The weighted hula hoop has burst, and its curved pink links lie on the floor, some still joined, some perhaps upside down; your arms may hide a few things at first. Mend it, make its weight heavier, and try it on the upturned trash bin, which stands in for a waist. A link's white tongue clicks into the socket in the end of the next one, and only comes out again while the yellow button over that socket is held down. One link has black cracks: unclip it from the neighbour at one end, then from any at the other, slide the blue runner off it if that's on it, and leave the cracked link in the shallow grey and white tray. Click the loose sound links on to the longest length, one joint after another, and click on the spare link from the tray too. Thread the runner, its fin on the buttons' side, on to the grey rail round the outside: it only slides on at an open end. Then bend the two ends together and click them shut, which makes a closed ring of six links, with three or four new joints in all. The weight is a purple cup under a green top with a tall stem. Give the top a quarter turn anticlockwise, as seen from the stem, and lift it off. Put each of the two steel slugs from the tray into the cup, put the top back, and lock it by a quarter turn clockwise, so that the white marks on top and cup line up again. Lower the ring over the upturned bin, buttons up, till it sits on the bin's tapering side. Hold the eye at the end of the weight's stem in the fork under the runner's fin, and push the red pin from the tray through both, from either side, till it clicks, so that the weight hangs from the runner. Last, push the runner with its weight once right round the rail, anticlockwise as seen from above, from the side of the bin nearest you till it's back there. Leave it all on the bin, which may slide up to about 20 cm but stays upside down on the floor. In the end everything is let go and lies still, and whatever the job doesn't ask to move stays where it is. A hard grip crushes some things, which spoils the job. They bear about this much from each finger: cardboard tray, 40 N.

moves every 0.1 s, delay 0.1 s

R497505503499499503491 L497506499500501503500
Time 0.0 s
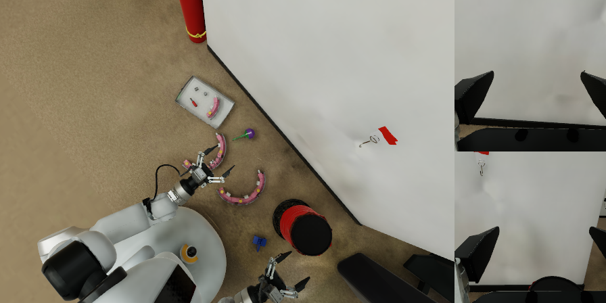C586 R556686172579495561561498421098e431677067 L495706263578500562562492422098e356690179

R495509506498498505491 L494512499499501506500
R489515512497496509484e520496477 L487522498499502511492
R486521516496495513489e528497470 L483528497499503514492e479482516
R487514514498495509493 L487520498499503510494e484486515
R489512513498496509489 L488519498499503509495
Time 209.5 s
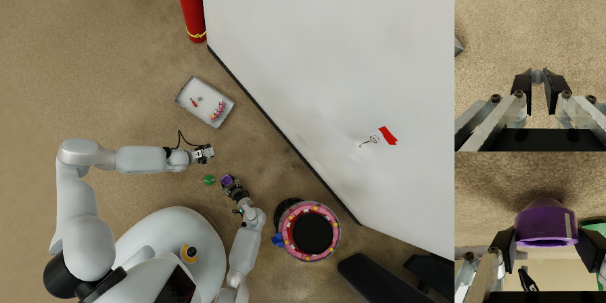C586 R494818232454565560420498440058e496714122 L478803267547587511525499403016e374679254

L516498469500510498490
L520498463499511497490
L515498474499508497490
L515498477499507497490
L518498472500509497490
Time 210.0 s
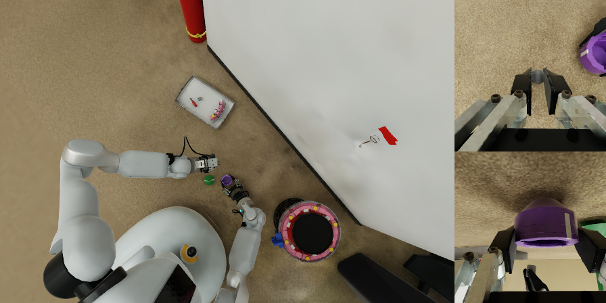C586 R494818232454565560420498440058e496714122 L484803255551586504509499400016e376682253

L522498464499511497490
L516497475499508497490e505508495
L515497480500507497490e504508494
L513498480500506498490
L513498478499506498490
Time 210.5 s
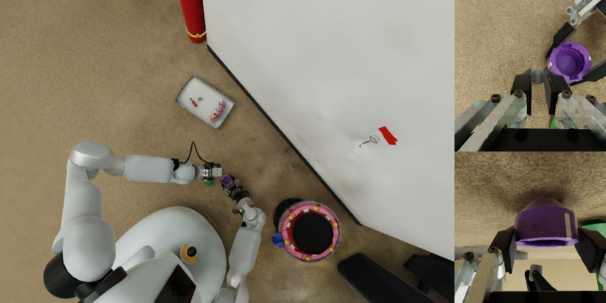C586 R494818232454565560420498440058e496714122 L492804242554584496494498400016e379685252

L512498482500506497490
L511498486500504497490
L508498489499503499490
L508497491500503499490
L508497494
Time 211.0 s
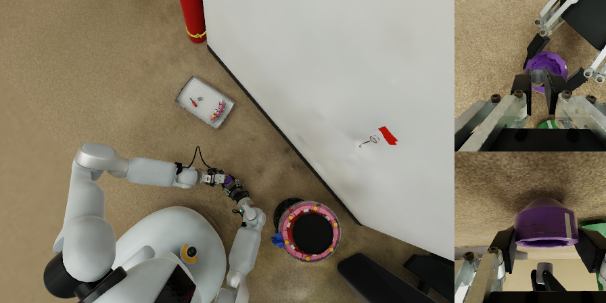C586 R494818232454565560420498440058e496714122 L495804236555583492487499401016e381687251

L506498492500502498490
L506498492500503498490
L506498492
L507497493499502499490
L505497496
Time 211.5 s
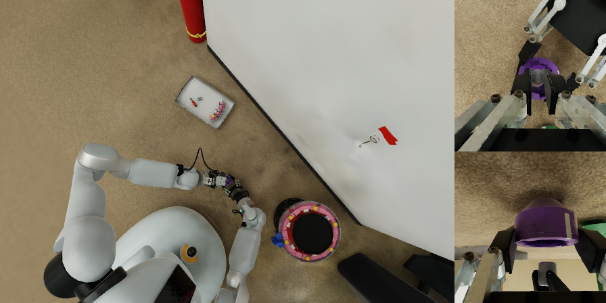C586 R494818232454565560420498440058e496714122 L496804232556582490484499401016e382688251

L504497499
L503497499
L503497499
L503497498
L503497499
L503498499
L502499499
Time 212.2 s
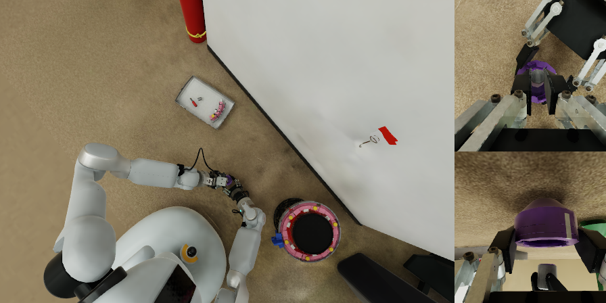C586 R494818232454565560420498440058e496714122 L497804232556582489483499401016e383688251

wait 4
L501503500
L501506500
L502510500
L502513500
L502512500
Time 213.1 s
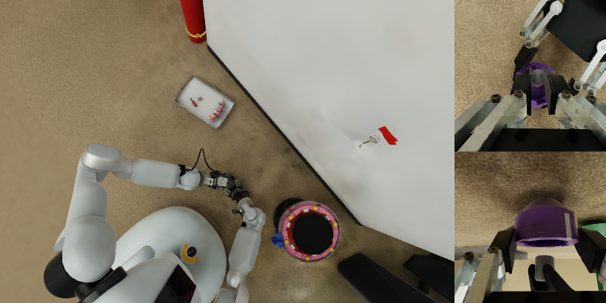C586 R494818232454565560420498440058e496714122 L499806231556582489483498402016e384689250

L500511500
L501509501
L501508501
L501508501
L500509501
